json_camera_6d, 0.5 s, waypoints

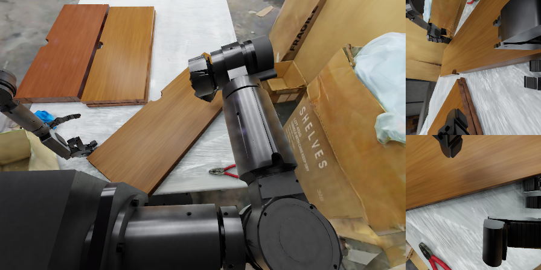R 101 -168 842, -55 58 60, -82 -25 -51, 122, tips -61 -29 152, -99 -165 147, -79 -191 142, -6 -90 63. L -499 -20 721, 52 -62 59, 34 78 52, 124, tips -61 50 146, -92 187 128, -73 218 120, -11 105 32. Camera 758, 2 -44 -90
{"right": {"position": [0.101, -0.168, 0.842], "rotation": [0.152, 0.772, -0.617, -0.821, -0.250, -0.514], "gripper": 0.122, "thumb": [-0.061, -0.029, 0.152], "index": [-0.099, -0.165, 0.147], "middle": [-0.079, -0.191, 0.142], "ring": [-0.006, -0.090, 0.063]}, "left": {"position": [-0.499, -0.020, 0.721], "rotation": [0.782, 0.068, -0.619, 0.342, 0.783, 0.519], "gripper": 0.124, "thumb": [-0.061, 0.050, 0.146], "index": [-0.092, 0.187, 0.128], "middle": [-0.073, 0.218, 0.120], "ring": [-0.011, 0.105, 0.032]}}

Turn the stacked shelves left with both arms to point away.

{"right": {"position": [0.102, -0.184, 0.850], "rotation": [0.180, 0.772, -0.609, -0.816, -0.229, -0.531], "gripper": 0.124, "thumb": [-0.061, -0.029, 0.152], "index": [-0.099, -0.164, 0.147], "middle": [-0.079, -0.191, 0.142], "ring": [-0.006, -0.090, 0.063]}, "left": {"position": [-0.487, -0.014, 0.719], "rotation": [0.789, 0.045, -0.612, 0.356, 0.779, 0.516], "gripper": 0.124, "thumb": [-0.061, 0.051, 0.146], "index": [-0.092, 0.187, 0.128], "middle": [-0.073, 0.217, 0.120], "ring": [-0.011, 0.105, 0.032]}}
